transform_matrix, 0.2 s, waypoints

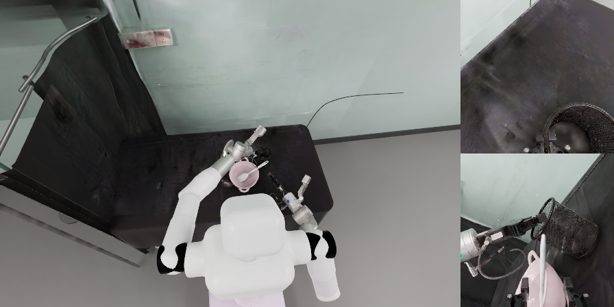R 433 -207 94, 91 41 -10, 13 -49 -86, 42. L 608 -159 99, 47 -53 -70, -75 -66 0, 5. Camera -146 47 1271, 53 -3 -84, -8 -100 -1
right matrix: 0.405 0.130 0.905 0.433 -0.768 -0.488 0.413 -0.207 0.496 -0.863 -0.098 0.094; gripper: 0.042
left matrix: 0.461 -0.750 0.474 0.608 -0.528 -0.661 -0.534 -0.159 0.714 -0.004 -0.700 0.099; gripper: 0.005

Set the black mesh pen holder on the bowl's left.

right matrix: 0.406 0.129 0.905 0.433 -0.767 -0.490 0.414 -0.207 0.496 -0.862 -0.100 0.094
left matrix: 0.456 -0.751 0.478 0.610 -0.522 -0.660 -0.540 -0.160 0.721 -0.003 -0.693 0.130; gripper: 0.000
